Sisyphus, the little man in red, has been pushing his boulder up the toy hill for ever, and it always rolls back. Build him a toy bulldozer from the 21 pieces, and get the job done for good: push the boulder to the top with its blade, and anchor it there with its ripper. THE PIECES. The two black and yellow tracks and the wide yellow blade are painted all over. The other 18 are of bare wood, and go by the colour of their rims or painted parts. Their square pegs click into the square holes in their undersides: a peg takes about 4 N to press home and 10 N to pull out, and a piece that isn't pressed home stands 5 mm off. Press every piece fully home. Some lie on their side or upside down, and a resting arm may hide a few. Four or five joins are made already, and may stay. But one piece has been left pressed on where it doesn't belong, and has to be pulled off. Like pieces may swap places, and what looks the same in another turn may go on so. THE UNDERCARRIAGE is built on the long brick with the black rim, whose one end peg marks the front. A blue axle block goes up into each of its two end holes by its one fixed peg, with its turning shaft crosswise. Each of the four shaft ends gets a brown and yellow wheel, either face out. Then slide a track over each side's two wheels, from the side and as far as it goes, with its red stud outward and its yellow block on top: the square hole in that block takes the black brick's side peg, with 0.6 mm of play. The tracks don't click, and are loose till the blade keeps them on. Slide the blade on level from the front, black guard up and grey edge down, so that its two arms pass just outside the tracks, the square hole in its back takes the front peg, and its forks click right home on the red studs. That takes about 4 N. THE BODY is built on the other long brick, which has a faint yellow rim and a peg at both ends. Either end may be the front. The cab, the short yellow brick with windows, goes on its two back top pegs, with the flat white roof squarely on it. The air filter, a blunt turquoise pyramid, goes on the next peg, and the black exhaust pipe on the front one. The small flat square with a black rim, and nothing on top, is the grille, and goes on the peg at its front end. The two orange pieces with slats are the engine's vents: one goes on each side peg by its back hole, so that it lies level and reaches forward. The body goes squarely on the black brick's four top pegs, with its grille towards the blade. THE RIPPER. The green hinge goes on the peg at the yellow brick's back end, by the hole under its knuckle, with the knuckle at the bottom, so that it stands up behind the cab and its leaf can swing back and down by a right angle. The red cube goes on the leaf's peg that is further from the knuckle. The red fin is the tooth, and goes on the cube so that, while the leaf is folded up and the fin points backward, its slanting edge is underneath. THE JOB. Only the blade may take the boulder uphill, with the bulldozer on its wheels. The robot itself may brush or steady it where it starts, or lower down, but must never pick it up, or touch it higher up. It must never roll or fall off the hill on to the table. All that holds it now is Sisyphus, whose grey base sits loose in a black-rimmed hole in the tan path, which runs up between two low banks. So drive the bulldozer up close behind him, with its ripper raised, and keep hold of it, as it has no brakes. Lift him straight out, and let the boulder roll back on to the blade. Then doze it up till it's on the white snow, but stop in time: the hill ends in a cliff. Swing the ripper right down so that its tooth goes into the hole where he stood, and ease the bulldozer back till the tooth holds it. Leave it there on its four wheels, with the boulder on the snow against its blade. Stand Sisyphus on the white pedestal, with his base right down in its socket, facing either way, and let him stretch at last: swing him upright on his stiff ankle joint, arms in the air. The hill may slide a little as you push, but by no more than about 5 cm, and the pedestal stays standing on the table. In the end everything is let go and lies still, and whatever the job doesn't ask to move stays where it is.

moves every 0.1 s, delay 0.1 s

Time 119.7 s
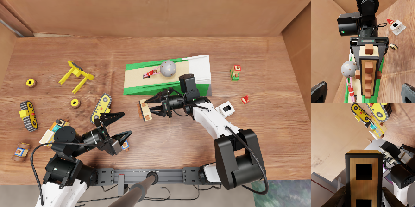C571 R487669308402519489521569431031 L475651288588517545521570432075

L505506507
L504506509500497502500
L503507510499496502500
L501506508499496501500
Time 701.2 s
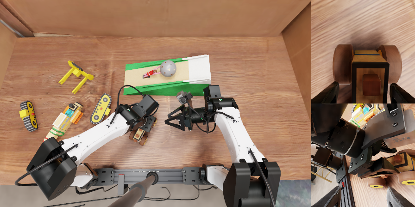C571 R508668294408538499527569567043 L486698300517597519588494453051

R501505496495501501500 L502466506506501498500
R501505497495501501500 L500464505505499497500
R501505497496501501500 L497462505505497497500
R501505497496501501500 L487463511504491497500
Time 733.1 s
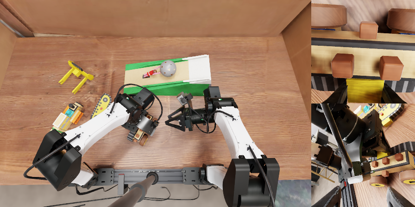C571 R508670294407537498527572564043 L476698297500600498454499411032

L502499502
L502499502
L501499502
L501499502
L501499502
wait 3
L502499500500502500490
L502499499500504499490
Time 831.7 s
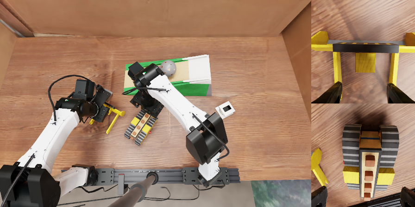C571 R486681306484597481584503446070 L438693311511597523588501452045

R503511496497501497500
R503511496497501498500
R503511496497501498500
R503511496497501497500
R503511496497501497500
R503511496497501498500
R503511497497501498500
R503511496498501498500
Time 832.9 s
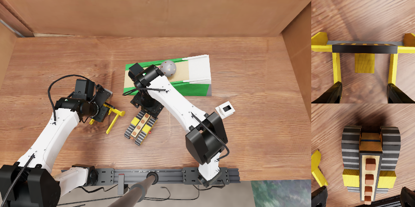C571 R486684306484597481584503445070 L438693311512597523588500452045

R499520488
R499521487
R499519487
R500516489
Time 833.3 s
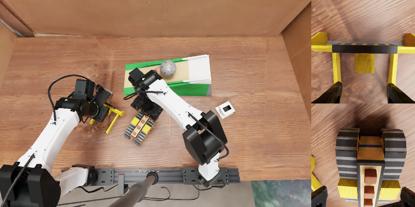C571 R485690304484597481584503445070 L438693311512597522588500452045

R500513491
R501512491
R501512491
R501513490498501498500
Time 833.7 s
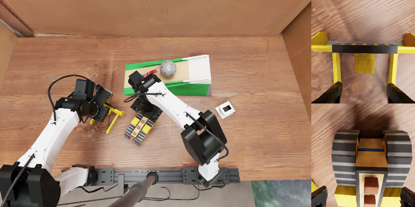C571 R485693304484597481583503445070 L438693311512597522588500452045

R501512490498501498500
R501511491498500498500
R502510492497500498500
R503509493498500498500
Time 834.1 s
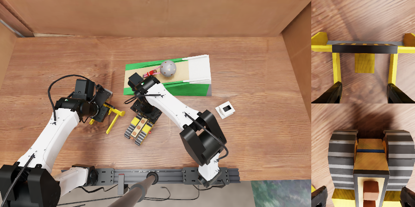C571 R485695303484597481583503445070 L438693311512597522588500452045

R502509493498500498500
R502509493498500498500
R503509493498500498500
R503509493498500498500
R502509493498500498500
R503509493498500498500
R503509493498500498500
R503509493498500498500
R503509493498500498500
R502509493498500498500
R502507494
R501504496
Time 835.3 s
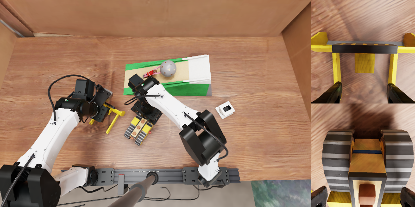C571 R485696302485597480583502445070 L438693311512597522588500452045

R501504497
R501503497
R501503498
R501503498
R500503498
R500503498
R500503498
R500503498
R500503498
R501503498
R501503498
R501502499
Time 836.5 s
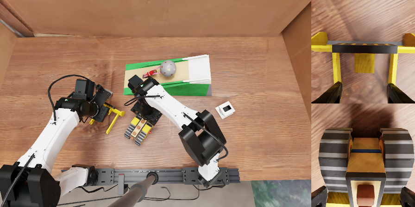C571 R485696301485597480583501445070 L438693311512597522588500452045

hold
hold
R501501500499500499460
R501501500499500499460
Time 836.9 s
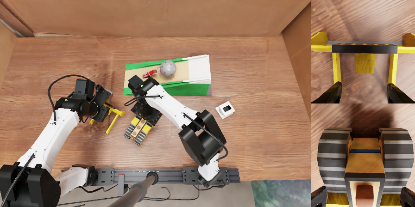C571 R485697301485597480583501445060 L438693311512597522588500452045

R500501500500500500460
R500501501500500500468
R501501500499500500469
R501501500499500500469
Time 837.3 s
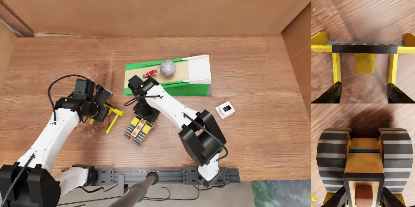C571 R485697301486597479583501445031 L438693311512597522588500452045

R500501500500500500469
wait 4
R497492502501500502490 L500496503500502501500
R494482505502500504490 L501492505501504502500
R493474505503500505490 L501488507502508504500
R491466507504500507490 L501487506502511505500
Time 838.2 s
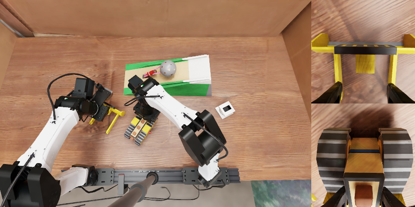C571 R485696301486597479583501445031 L438691311512597522587500451045

R494459508504501507490 L501487505501515507500
R498455510505502507490 L502486504501518509500
R511457511505506507490 L502488504501520510500
R523460514505509507490 L501490504501522511500
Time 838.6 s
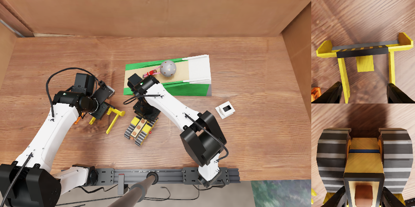C571 R486692301487597478583499444031 L440686313510597521580504440045

R530466513504511506490 L500493504500523512500
R532475507502510504490 L500494504500524512500
R526485501501507502490 L501495504500524512500
R522490501501505500490 L501495504500524512500
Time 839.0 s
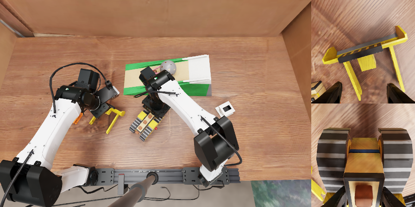C571 R495687304483597482576502436031 L441684314506598518564510424045

R514492501501503500490 L501494504500524512500
R508493502501501501490 L501494504500524512500
R505491502 L501494504499525512500
R504490502 L501495504499525511500
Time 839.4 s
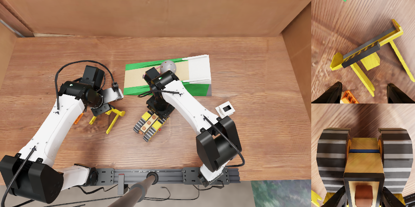C571 R498688304484597481575499434031 L442682315500599517544515411045

R503489503 L501495504498525511500
R503489503 L501494504498525511500
R503489503 L502494504498525511500
R503489503 L501494504498524511500
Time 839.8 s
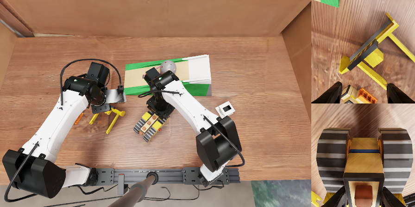C571 R499688303484597481575499434031 L443680316495599515520515403045

R503489503 L501494504498524511500
R503489503 L501494504498525511500
R503489503 L502495503498525511500
R502489503 L502495503497525511500
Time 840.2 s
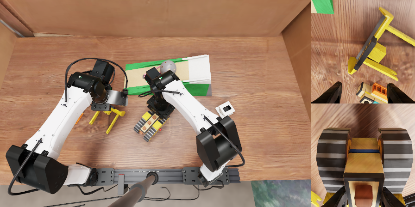C571 R499688304484597481574499433031 L445678317490599514496513401045

R500490501 L502498503497525512500
R498491501 L502501504497524511500
R498493501 L501505503496523511500
R498494501 L500507502496521510500
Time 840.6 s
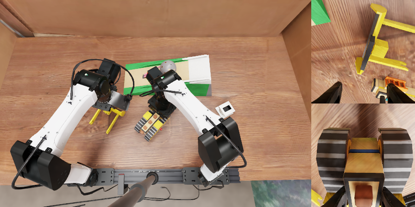C571 R500687304484597482574500433031 L446677317484598514472509404045

R498494501 L498510502497516509500
R498494501 L497512501497512507500
R498494501 L495514499497509506500
R498494501 L495516498497507505500
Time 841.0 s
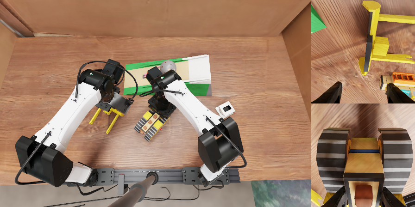C571 R500687304484597482574500433031 L447679318480597513458504409045

R498494501 L495515496497505504500
R498495501 L494516494497503504500
R498496502 L494517494497502504500
R498497502 L493518493496502504500
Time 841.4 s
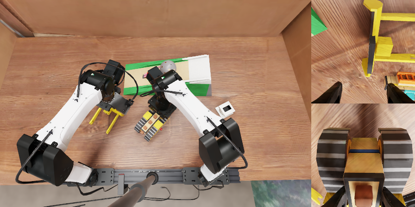C571 R500686304483597482575500433031 L447681319480597514455504411045

R498497502 L493517493496502504500
R498497502 L494514493497502504500
R498497502 L494512494497501503500
R498497502 L494510494497501503500
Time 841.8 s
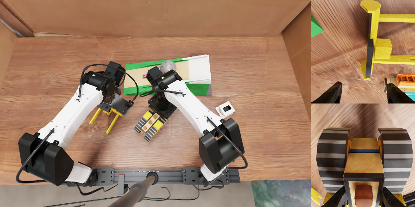C571 R500686304483597482575500433031 L446683319479597514454503411045

R498497502 L495510494497501503500
R498497502 L495510494497501503500
R498497502 L495510494497501503500
R498498502 L495510494497501503500
R499499502 L495510494498501503500
L495510494498501503500
